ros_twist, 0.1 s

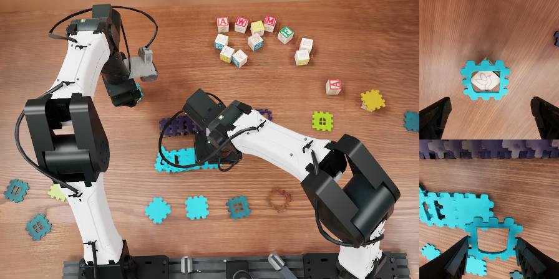R 261 50 52, -2 22 -98, 6 -97 -22, 52. L 437 264 69, -1 0 -100, -93 -38 0, 79. Camera 34 33 887, 31 2 -95, -2 -100 -3

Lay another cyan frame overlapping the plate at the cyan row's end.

right_twist: {linear: {x: 0.006, y: 0.013, z: -0.027}, angular: {x: 0.00, y: 0.00, z: 0.00}}
right_gripper: {position: 0.048}
left_twist: {linear: {x: 0.007, y: -0.003, z: -0.022}, angular: {x: 0.00, y: 0.00, z: 0.00}}
left_gripper: {position: 0.080}
